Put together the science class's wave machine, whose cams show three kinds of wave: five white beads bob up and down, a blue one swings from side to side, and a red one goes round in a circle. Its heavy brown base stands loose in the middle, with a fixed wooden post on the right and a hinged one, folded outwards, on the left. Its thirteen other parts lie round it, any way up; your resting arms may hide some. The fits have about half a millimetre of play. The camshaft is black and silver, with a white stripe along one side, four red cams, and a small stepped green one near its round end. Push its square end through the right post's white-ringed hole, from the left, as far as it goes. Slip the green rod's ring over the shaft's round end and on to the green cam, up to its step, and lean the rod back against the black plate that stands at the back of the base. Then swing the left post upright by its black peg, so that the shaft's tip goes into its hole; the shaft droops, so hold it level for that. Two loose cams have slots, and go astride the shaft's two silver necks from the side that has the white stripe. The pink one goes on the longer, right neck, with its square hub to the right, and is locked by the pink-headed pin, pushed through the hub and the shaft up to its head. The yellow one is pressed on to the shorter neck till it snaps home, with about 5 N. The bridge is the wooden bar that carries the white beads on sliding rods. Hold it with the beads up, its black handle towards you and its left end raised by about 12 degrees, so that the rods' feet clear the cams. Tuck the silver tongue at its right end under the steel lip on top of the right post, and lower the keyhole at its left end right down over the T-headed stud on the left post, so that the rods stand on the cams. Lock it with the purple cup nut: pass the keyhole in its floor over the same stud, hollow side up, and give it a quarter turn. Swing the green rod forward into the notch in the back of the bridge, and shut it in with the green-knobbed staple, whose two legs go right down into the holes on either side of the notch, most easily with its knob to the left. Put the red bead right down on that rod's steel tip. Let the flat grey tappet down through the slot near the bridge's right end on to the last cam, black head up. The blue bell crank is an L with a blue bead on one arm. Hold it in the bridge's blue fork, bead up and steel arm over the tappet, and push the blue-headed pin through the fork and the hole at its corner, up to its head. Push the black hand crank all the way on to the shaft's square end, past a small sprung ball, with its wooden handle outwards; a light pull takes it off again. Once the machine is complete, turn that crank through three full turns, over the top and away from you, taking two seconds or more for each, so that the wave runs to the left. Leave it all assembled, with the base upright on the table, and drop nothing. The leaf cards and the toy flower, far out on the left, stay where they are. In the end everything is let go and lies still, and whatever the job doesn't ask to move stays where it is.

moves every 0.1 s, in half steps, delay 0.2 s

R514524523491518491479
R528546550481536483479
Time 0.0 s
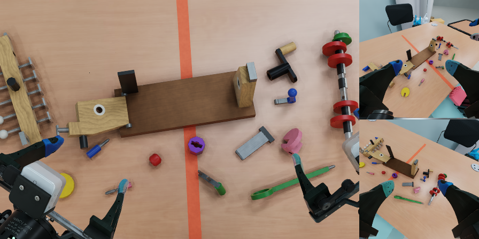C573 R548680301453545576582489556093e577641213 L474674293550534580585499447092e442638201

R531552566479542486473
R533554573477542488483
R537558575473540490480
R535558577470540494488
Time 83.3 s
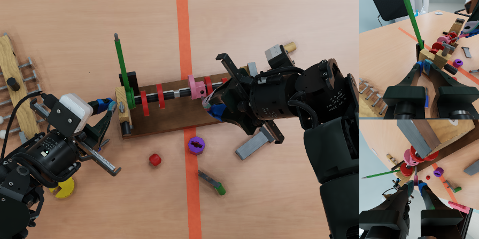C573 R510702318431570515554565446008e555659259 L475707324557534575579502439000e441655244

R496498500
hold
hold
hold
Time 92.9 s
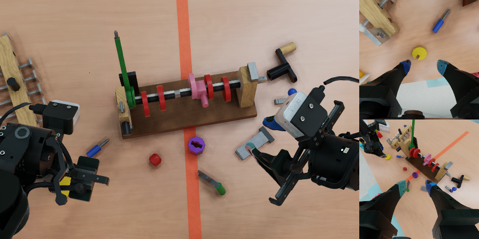C573 R529690302430559541553503585041e583646234 L454718293498600500598502480055e435650245

R510480467538466475506e546440501
R512480469538466475500e550430508 Le490490505
R514482467538464473506 Le490490505
R509482463536466475505
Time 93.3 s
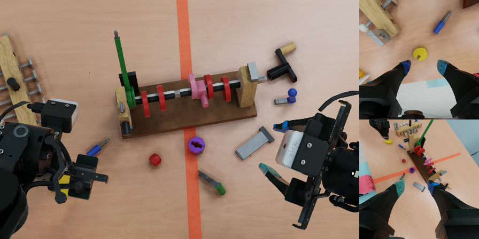C573 R533686298432560542529469591049e591636233 L454718293499600500598501481055e435650245

R506488474519480485500
R499494488504494498500
hold
hold
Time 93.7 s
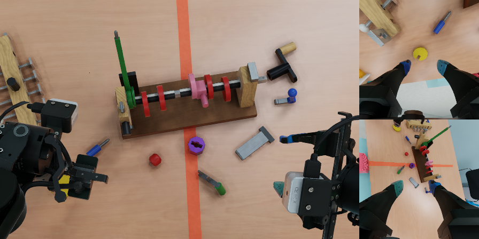C573 R535684293433562541511454588053e596627234 L454717293498600500598502481055e434649246

hold
hold
hold
L498506500
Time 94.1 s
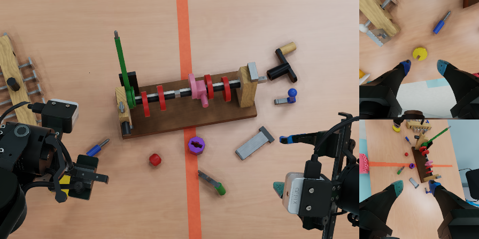C573 R535684293433561541511454588053e596627234 L454718293498600500598502481055e434649246

L496512500
L496516498
L498514498
L502514500502502500500
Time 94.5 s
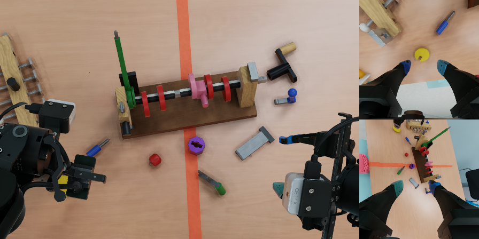C573 R534684293432561541511454588053e596627234 L452719293497600500598503482055e434649246

L504516502
L504514502
L502514500
L502514502
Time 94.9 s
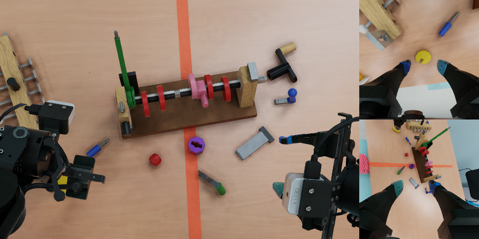C573 R534684293432561541511454588053e596627234 L452722293498600501598503482055e435650246

L502514502
L502514500
L504516500
L504514500
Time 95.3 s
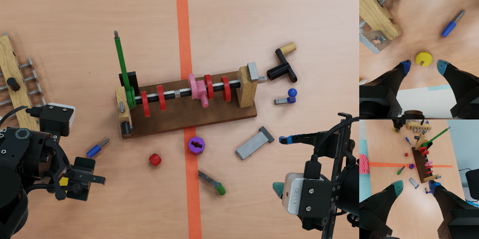C573 R534684293432561541511454588053e596627234 L452724294497600501598503482055e436651247

L504512500
L502514502
L504512500
L504508498
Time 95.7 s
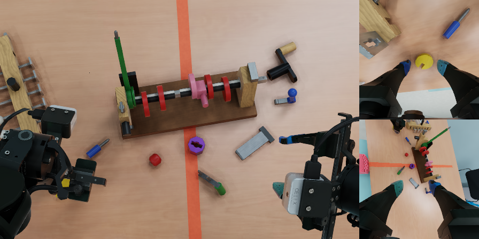C573 R534684293432561541511454588053e596627234 L452727294498600501598503482055e437651247

L504502500
L504500500
hold
L504500500
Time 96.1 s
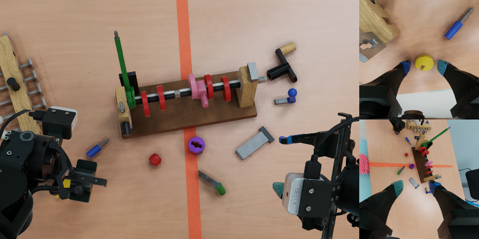C573 R534684293432561541511454588053e596627234 L452728294497600501598503482055e437652248

hold
hold
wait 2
L500500500500500500460
L500500500500500500460
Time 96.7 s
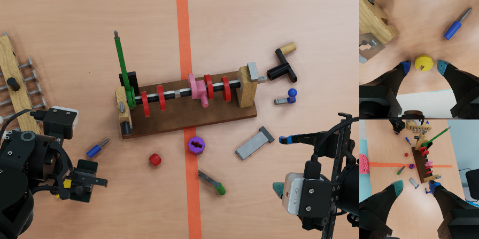C573 R534684293432561541511454588053e596627234 L452728294498600501598503481055e438652248

L500500500500500500460
L500500500500500500462
L500500500500500500462
L500500500500500500462
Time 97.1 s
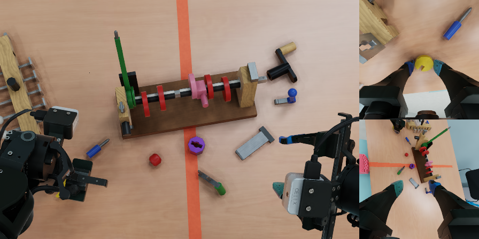C573 R534684293432561541511454588053e596629234 L452728294498600501598503481039e437651247

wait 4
R483516511 L502476496500500498490
R468532520 L505448492498500496490
R477524516 L539438489505504480490
R493506510 L573442487510508469490
R502502504 L596446479509510461490
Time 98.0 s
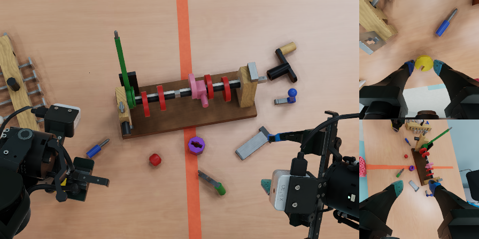C573 R529687295431560541512454588053e594633234 L455720293503600502598498479039e435650245

R504502504 L598446481509510461490
R504502504 L593448485511510461490
R504502504 L595450487511510461490
Re505494508 L599454495511510459490
